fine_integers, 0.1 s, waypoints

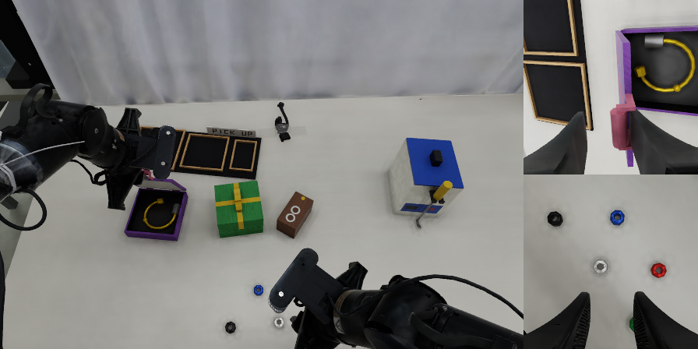R 189 -41 123, 22 30 -93, 80 -59 0, 29. L 417 248 151, 40 -2 -92, -92 5 -40, 25. Camera 75 18 655, 56 3 -83, 5 -100 0
18909,-4122,12258,-26092,-13166,-5038,2879,41716,24849,15112,-19428,20548,-4165,2514

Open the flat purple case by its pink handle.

18998,-4022,12351,-26090,-13288,-5053,2789,47732,24623,15112,-19420,20503,-4347,2563
